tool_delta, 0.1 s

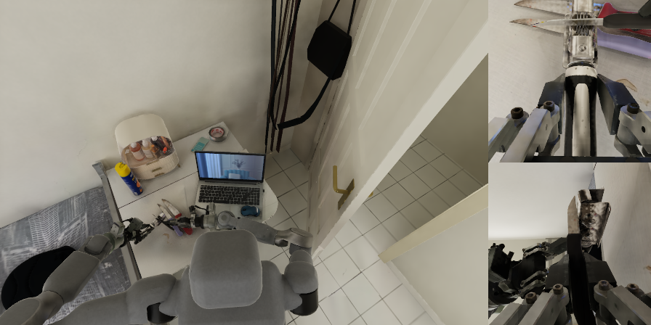R -375 1246 439, -100 9 -1, 9 99 7, 16. L -451 1260 424, 38 75 54, 82 0 -57, 28. Camera 1335, 0 85 53, 100 0 0

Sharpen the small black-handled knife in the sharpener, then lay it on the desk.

R500508501500500500484 L500500500500500500472
